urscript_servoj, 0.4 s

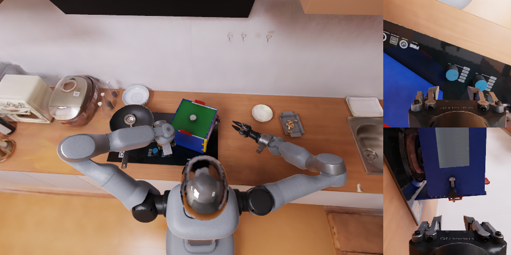R joints -148 -20 66 95 -19 23 42, 523 -231 125, 62 77 -10, 14 2 99, 39. L joints 98 49 -66 -130 -14 -4 60, 352 181 166, 20 5 -98, -26 97 0, 53. Camera -138 24 1257, 49 1 -87, -2 -100 -2
servoj([-2.5822, -0.3431, 1.1605, 1.6507, -0.3270, 0.4017, 0.7281]) # right
rq_move(156) # right
servoj([1.7172, 0.8591, -1.1475, -2.2725, -0.2371, -0.0709, 1.0472]) # left
rq_move(121) # left

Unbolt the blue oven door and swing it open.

servoj([-2.6344, -0.3895, 1.1741, 1.6360, -0.3843, 0.3598, 0.8260]) # right
rq_move(154) # right
